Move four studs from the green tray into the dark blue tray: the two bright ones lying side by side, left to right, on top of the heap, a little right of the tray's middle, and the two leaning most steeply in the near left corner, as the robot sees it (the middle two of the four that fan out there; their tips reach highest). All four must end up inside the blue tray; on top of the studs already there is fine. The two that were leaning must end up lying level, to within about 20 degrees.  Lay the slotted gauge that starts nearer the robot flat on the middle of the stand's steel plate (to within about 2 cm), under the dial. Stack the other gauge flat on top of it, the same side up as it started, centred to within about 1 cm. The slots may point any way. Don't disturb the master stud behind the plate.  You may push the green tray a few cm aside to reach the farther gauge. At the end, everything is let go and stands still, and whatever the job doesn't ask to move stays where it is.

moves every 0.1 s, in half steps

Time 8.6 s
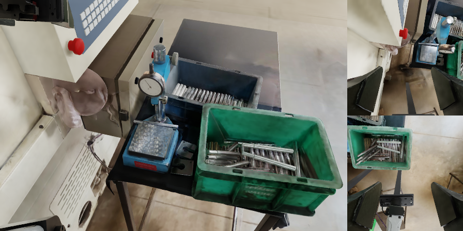C547 R581545333507587550600498490087 L453549346507557582600498493087

R487504512509514496487
R475508523521528492487
R441522524526530491473
R423520520530528490480
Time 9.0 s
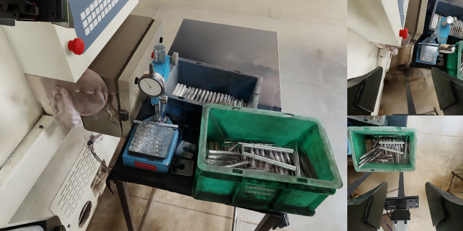C547 R574551334509586549599497487067 L453549346507557582600498493087

R414522519532526493470
R414526521531528495481
R413532524529528496470
R413532524530528497480
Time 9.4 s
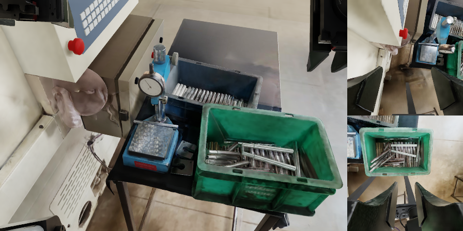C547 R556559334513583555599493486030 L453549346507557582600498493087

R413546527528528497476
R413556530525528497486
R410562527525526497494
R408570523524524495500
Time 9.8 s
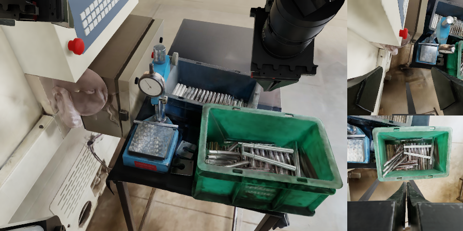C547 R537572334519579559598490482001 L453549346507557582600498493087

R409574515525522494500
R411574514526522495500
R414576514528522497500
R415576513528520497500
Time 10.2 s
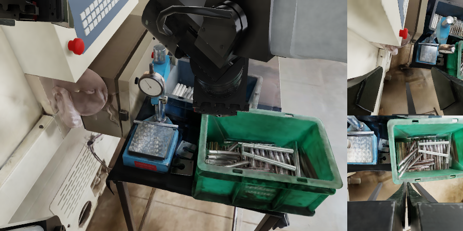C547 R522584333523575562597487479001 L453549346507557582600498493087

R416580515530518497500
R416584515530516497500
R430596517530514497500
R443604517529512499500
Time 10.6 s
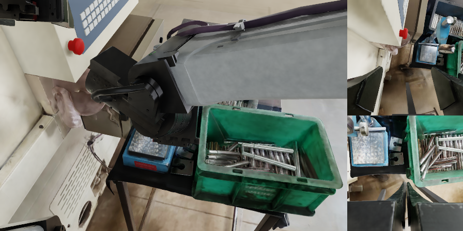C547 R507603333528569567596485475001 L453549346507557582600498493087

R469610515528512497500
R484614515528512497500
R488618514525508497500
R484622515522502496500
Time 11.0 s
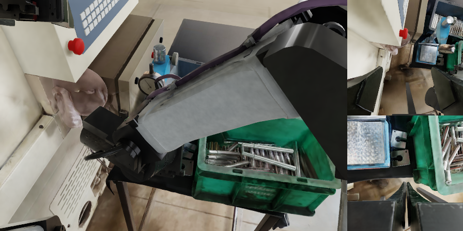C547 R504624333532564570595483472001 L453549346507557582600498493087

R495624524510498497500
R508624531499494498500
R528596541494496499500
R541572549493498500500
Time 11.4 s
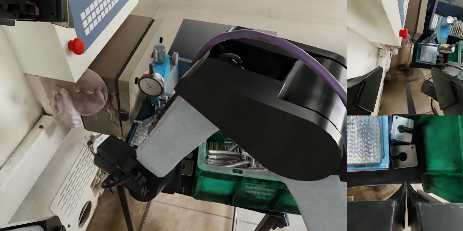C547 R506643336532565569595482473001 L453549346507557582600498493087

R537546543493498500500
R526532528494496499500
R503510518500496500500
R487494512504496502500
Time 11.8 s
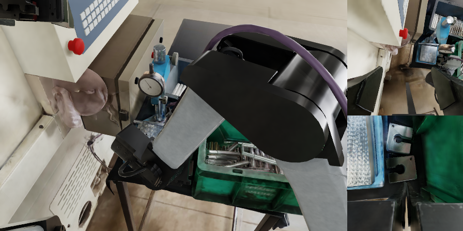C547 R509646341531566568595484473001 L453549346507557582600498493087

R489492508
R493494508
R498494507
R498494507
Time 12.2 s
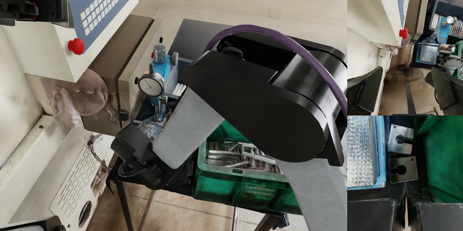C547 R508646342530566569595485474001 L453549346507557582600498493087

R496494505
R496494505
R496494505
R498494507
R498494507
R496494505
R496496505
R496496505
R499496506
R505508516502504499500
R511524529499508498500
R513530538500510497500
R515532544499512496500
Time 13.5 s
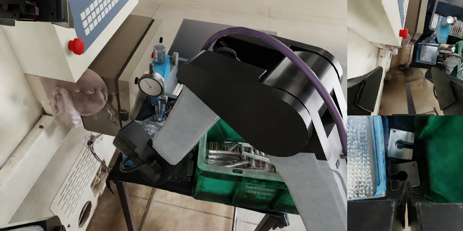C547 R509648345532566568595485471001 L453549346507557582600498493087

R511528532498508497500
R504524522498506497500
R499528506496500495500
R488528497496496495500
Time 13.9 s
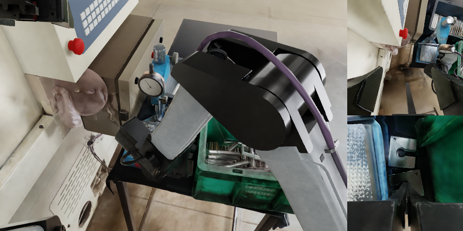C547 R509651349534565567593484468001 L453549346507557582600498493087

R483524490496494495500
R484524485495494496500
R484510472495490496500
R486496461496488498500
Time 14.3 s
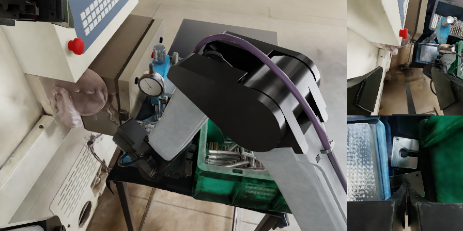C547 R508651349534564569594483469001 L453549346507557582600498493087

R487498455493486498500
R489500451493486498500
R487500455492488499500
R488500457492488499500
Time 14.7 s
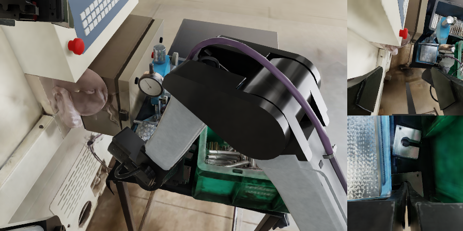C547 R507651345532564570595481473001 L453549346507557582600498493087

R489500456492488499500
R490500453490488497500
R496502448488488494500
R504504445486488488500
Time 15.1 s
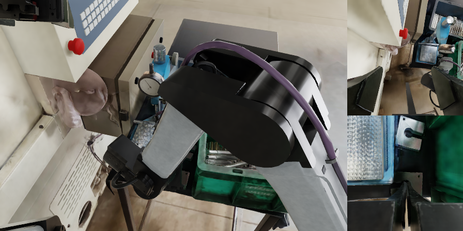C547 R505650340529564571596480479001 L453549346507557582600498493087

R495516454487490492500
R488528464488494494500
R487528472488496497500
R483528477489496498500
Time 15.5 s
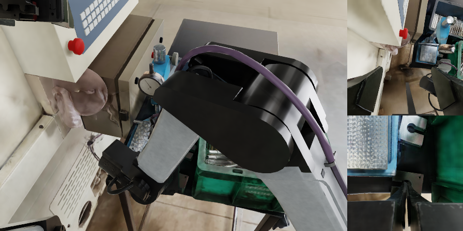C547 R504650339529564571596477481001 L453549346507557582600498493087

R479518485492498503500
R478510491496498508500
R478510491496498511500
R478510491494498509500
R478510491494498509500
R478510491494498509500
R477510489494498509500
R478510491494498509500
R480510493496498508500
R480510493496498508500
R480510493496498508500
R480510493496498508500
R480510493496498508500
R480510493496498508500
R481508491496498508500
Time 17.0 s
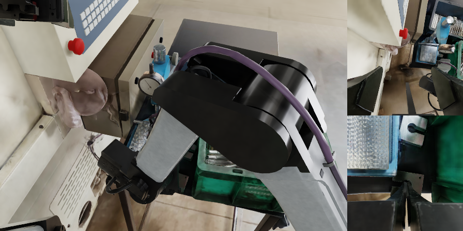C547 R504650339529564571595477481000 L453549346507557582600498493087

R482508493496498508500
R485508494498498507505
R485508494498498507505
R485508494498498507505
R485508494498498507505
R485508494498498507505
R485508494498498507505
R485508494498500507505
R487508492498498507505
R485508494498498507505
R485508494498500507505
R495490496500502510505
R504472502501504512505
R523440518522514509505
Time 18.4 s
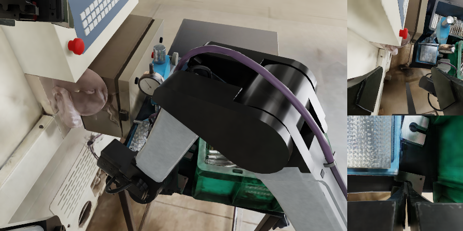C547 R503650338528565571596479481000 L453549346507557582600498493087

R542408533542522503505
R545422517556522496505
R541446495563518488505
R537460483559514486510
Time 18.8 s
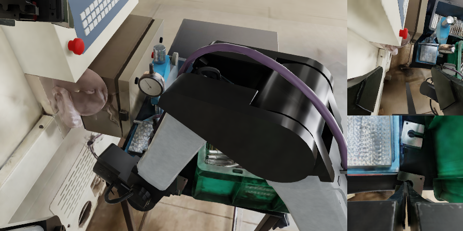C547 R501645337526556579596490475002 L453549346507557582600498493087

R538464487558514487510
R551466502553518488524
R559466509550518488519
R559466509549518489529
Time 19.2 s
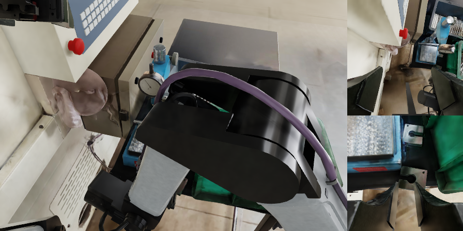C547 R500644334527543586596498471032 L453549346507557582600498493087

R556464506546516488519
R548464504544514485529
R541464505541512482519
R539466506536510481521
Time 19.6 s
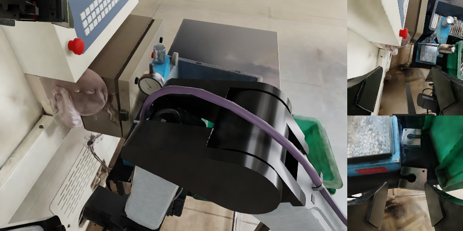C547 R499644333528534590595506468066 L453549346507557582600498493087

R539466509531508477511
R538464511523508483506
R535466514516508488500
R535466514515506486500
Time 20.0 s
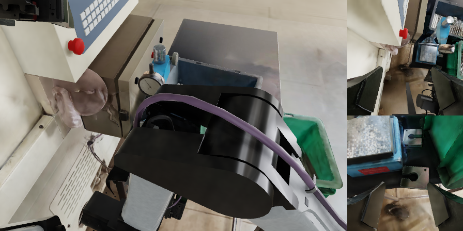C547 R499644332528532591594509467074 L453549346507557582600498493087

R537468513515506484500
R537468513515506484500
R538468511515506484500
R538468511515506484500
R538468511514506482500
R538468511514506482500
R538468511514506482500
R538468511515506484500
R538468511515506484500
R538468511515506484500
R538468511514506482500
R538468511514506482500
R500500500500500500500
hold
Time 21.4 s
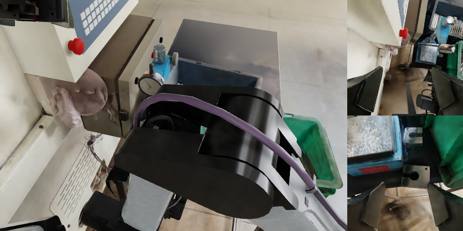C547 R497645332527534590594511468074 L453549346507557582600498493087

R504496502
R516488508507504492500
R526484511509506488500
R528482511512506486500
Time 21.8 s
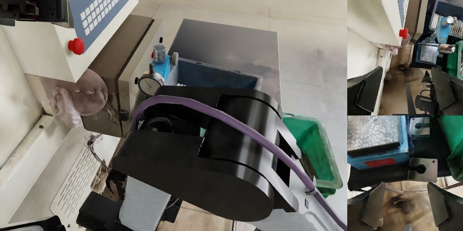C547 R494647331524538589594514469074 L453549346507557582600498493087

R531482512512506486500
R534482512513506483500
R534482512513504483500
R534482512513504483500
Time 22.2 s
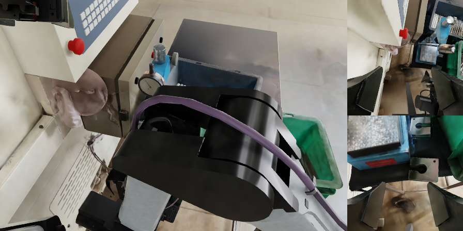C547 R494646331524538589594515469074 L453549346507557582600498493087

R536482511511504482500
R537482510511506482500
R540482510510506480500
R538482511510504480500
R537482510511504482500
R538482511511504482500
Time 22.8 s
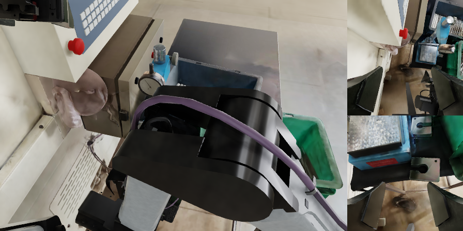C547 R494646331523538589594516469074 L453549346507557582600498493087

R540482510510506480500
R540482510510506480500
R540482510512506479500
R540482510512506479500
R540482510512504479500
R540482510512506479500
R540482510512506479500
R540482510512504479500
R540482510512504479500
R540482510512506479500
R542482509512506479500
R540482510512504479500
R540482510512504479500
R540482510512504479500
R542482509511506477500
R542482509512506479500
R540482510512504479500
R540482510512504479500
R573470518520508463500
R606458526528512447500
R614446530531514445500
